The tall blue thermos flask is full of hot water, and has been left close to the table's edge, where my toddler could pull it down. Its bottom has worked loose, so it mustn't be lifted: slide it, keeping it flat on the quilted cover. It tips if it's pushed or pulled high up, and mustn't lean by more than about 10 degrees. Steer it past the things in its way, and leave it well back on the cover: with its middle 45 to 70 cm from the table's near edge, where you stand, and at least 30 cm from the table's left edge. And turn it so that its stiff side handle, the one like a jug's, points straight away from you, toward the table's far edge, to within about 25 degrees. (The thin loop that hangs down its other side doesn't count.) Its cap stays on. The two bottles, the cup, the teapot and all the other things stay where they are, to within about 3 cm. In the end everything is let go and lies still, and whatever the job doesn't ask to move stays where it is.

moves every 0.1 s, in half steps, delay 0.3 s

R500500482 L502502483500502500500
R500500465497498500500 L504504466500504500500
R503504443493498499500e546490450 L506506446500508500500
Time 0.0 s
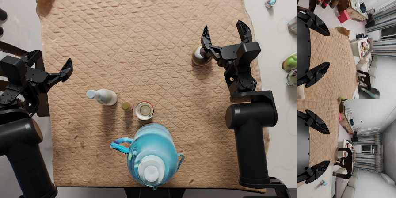C586 R555671326486526595599500515105e568634180 L412673300522559578596502472105e423633171

R505500432493496499500e558484442 L509508433500508497500e467478429
R496502424493492496500 L509510427499508499500e462470423
R493506421493494496500 L508512426499510501500
R499504424494494497500 L513510429500510500500
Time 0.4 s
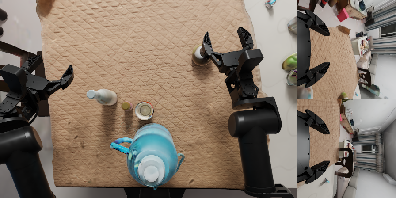C586 R556671319485528595599501515105e572633174 L414673293525558578595501468105e423632164

R502504423493494499500e539474439 L515510427499510499500
R503504425493494499500e540470441 L519510428499510499500e475460435
R499502424494492497500 L518508430500510500500e468454436
R499504424493492499500 L520512427499512501500
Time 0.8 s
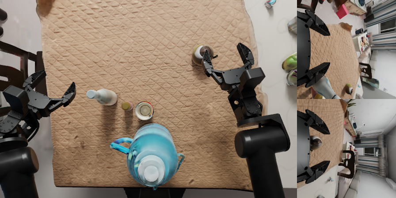C586 R555671302481533592598501520105e579629160 L417674277532558575592501460105e418625148

R500502425494494497500 L522512428497512500500
R500502425494492497500 L522508431497510500500
R499504424494492497500 L523508432499510499500e485454451
R500502425494492497500 L526508432500512500500e479448454
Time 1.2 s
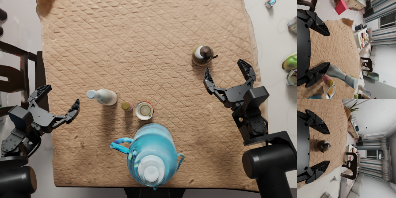C586 R555671287477537590597500525105e585622149 L422676264538557573588501453105e415618137

R496504424493490499500 L528512431499512501500
R498504425494490497500 L532512432497512500500
R499504424494492497500 L533510433499512499500
R499506424494490497500 L535510435499510499500e486454468
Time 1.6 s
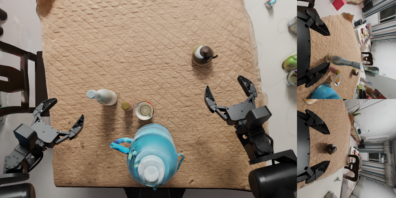C586 R554672274472540587595500530105e588615139 L426676253543557570585501447105e413610129

R498506425494490497500 L535512432497510497500e482450473
R498506425494490497500 L538512432496514499500
R493506424494488497500 L538512434497512500500
R493506424493488496500 L541510437499512499500
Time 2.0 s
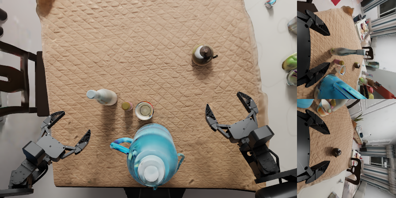C586 R553672260467544584593500537105e592606131 L432677240548557567581501441105e413602122

R495508425493488496500 L542512436499512499500e491464483
R492508425494488497500 L541512437499512499500e488464486
R492510425494488497500 L544512437497512500500
R492512423493486496500 L545512441497510500500
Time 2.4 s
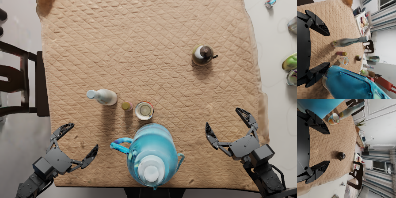C586 R552673245461547579590500544105e594596124 L440679228554557562575501434105e412595118

R493512424493486496500 L547510442499510499500
R491514424493486496500 L548510444499510499500
R489516425491486495500 L550512445499510499500e491482495
R485516427491486495500 L553510451499510499500e490486499
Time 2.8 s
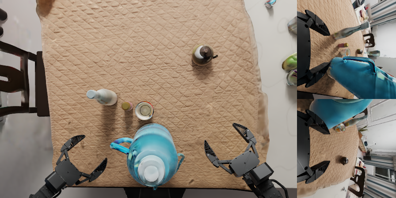C586 R549674229454551573584500554105e596586120 L450681215560557556568501427105e411589115

R484514431493486496500 L551512452499512499500
R491512454496490499500 L534506469499508499500
R490512461496492499500 L527508476499504499500
R488512462496490496500 L531508477500504500500
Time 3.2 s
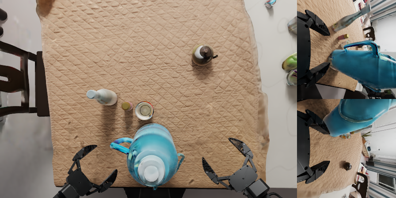C586 R546677215449556565579499562105e597579118 L460683206564557551562501422105e411586114

R487512461496490496500 L531506477499506499500
R488510468497492497500e497492494 L525504482e494498503
R489508474496494499500 L522504485
R492508479 L521506486500504500500
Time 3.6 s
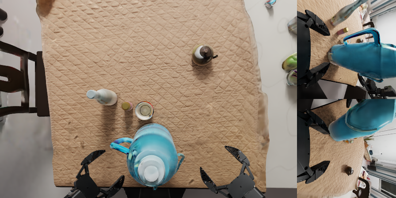C586 R544679208446559561575499567105e598577118 L465684201566557549559500420105e411586113

R492506482499496499500 L515506489
R492506485499496499500 L512504492
R494506486497496500500 L512502492
R493506483497496500500 L515502492499502499500
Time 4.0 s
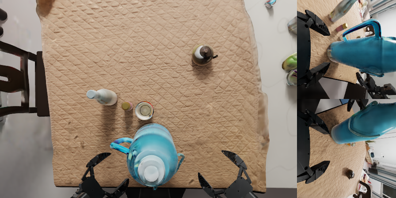C586 R542680204445560558572499569105e597576117 L468685199567557547558500418105e411586114

R495506485 L511502494
R497504492 L506502497
R498502496
hold
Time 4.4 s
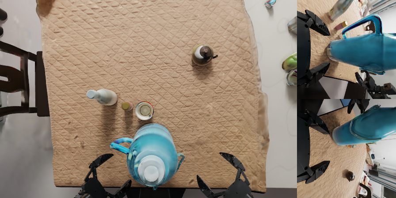C586 R541681202444561556571500571105e598576117 L471685198567557547557500418105e412586113

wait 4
R504502501500498500500 L507518501501498499500
R510504504 L511536502504498496500
R516506509501496499500 L517548505505496494500
R519506515503494500500 L517554508504496493500
R521506516503494503500 L522552509505496491500
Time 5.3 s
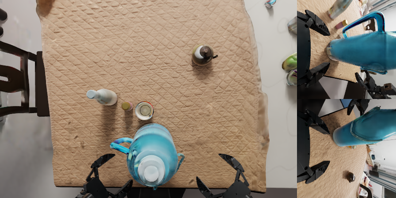C586 R541682201443561555570500571105e598576118 L472688198568556547557500418105e412589114

R523508516 L523552513507494493500
R523508516503496500500 L529550516505496494500e507554536
R522506514503494500500 L532544518504496493500e505552539
R522508514501494501500 L531528520
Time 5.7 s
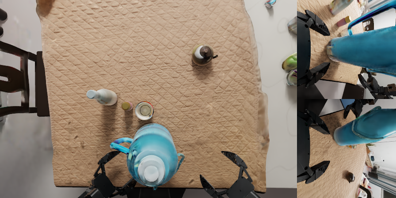C586 R544683203441560554568500574105e600578120 L476698199570551551559500419105e415599119

R521508516501496501500 L529516521
R521508516503496500500 L524504521
R521508516504494501500 L518500516
R521508516503494503500 L513498512e488506511
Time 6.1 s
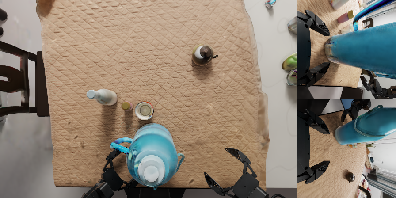C586 R549685205438559552565501576105e603580123 L482706202570547553560500420105e417608125

R521510516501494501500 L513496512e484504512
R518510516501494501500 L512496508
R516510515503494503500 L512494508
R516510515503494503500 L515494508501502499500
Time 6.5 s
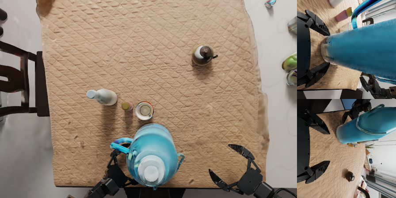C586 R552686207436557551562500579105e605583126 L485706204570548553561500421105e418610126

R516512515 L520492507
R515510516501494501500 L529490510501506499500
R513510515503492503500 L536488511501508499500e492508512
R515512519503494503500 L547484513503510497500e494512516
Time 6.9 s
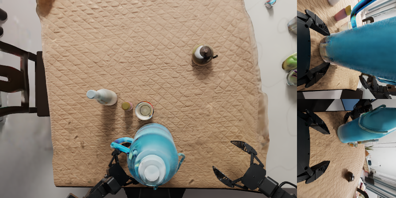C586 R556689210433555549559500581105e606587130 L487706205570548553560500420106e416611127

R514514518502494504500 L553482516503512497500
R511512518503494503500 L557480517501512499500
R512514519503494503500 L558480520503512497500
R509514517503492503500 L558478523501512496500
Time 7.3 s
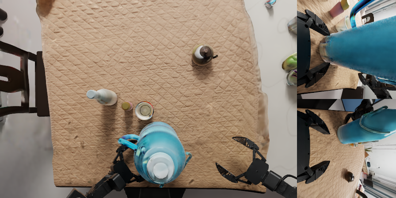C586 R558691213429553546554500584105e607591134 L493706208573548548555500416106e416613130

R509516519501492501500 L555480523501514496500
R504516520503494503500 L555480526503514497500e500524530
R501516520503494503500 L555480528503514497500e499524534
R498518517502494504500 L552480529503514497500
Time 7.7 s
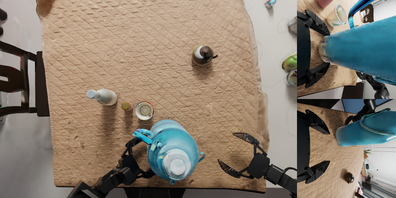C586 R560694215426551543550500586105e607596138 L501704211577548542548500412106e418616132

R497516519502492504500 L551478530503516497500
R492518517502494504500 L550480534501516499500
R490516518503494503500 L550480537503516497500
R489512512 L547478537503514497500
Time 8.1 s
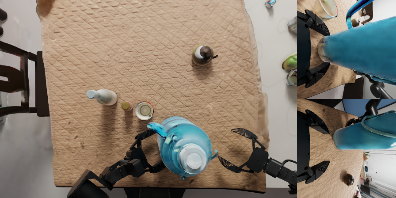C586 R560698218422549539545500589105e606602143 L511702216581548533538500407106e419621139

R493508510501498501500 L539482535503512497500e501524547
R492506506 L533482530503508497500e495520544
R496504504 L519488520
L516488518501504499500
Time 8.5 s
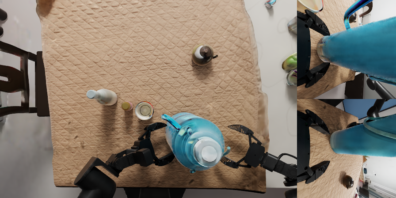C586 R558700220420548538543500591105e605607146 L518701221584548525529499404106e421625145

L516488518500506497500
L518488519
L516488518503504497500
L512490514e494506522
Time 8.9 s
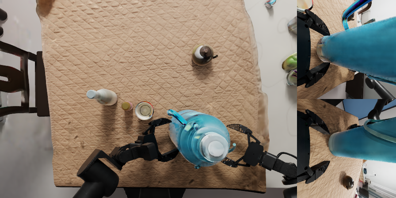C586 R558701220420547537542500591105e604608147 L522700224585548520523499403106e420628152

L512490514e493506523
L513490515501504499500
L513490515
L509490514
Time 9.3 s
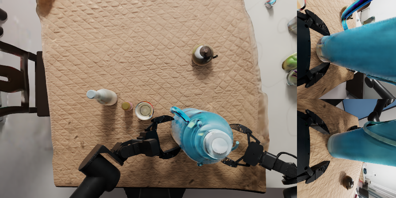C586 R558701220420547537542500591105e604608147 L524699226586548518521499402106e420629155

L508490510
L506492508
L505492507
L505492507
